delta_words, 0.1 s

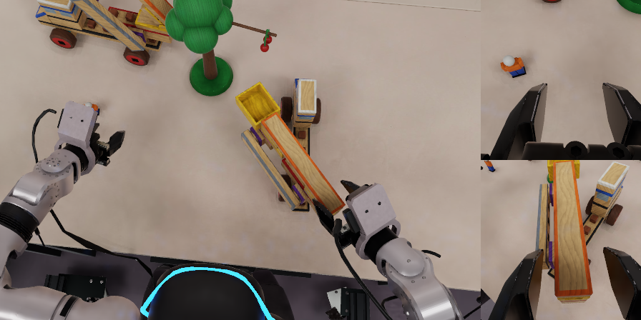R 141 726 146, -47 51 72, 84 2 53, 48. L -244 833 290, 27 67 69, 94 -4 -33, 47. Camera 917, 0 96 27, 100 0 0

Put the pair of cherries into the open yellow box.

R right 0 open 1 L left 32 down 10 away 14 tipnear 2 ccw 11 tipleft 2 open 1
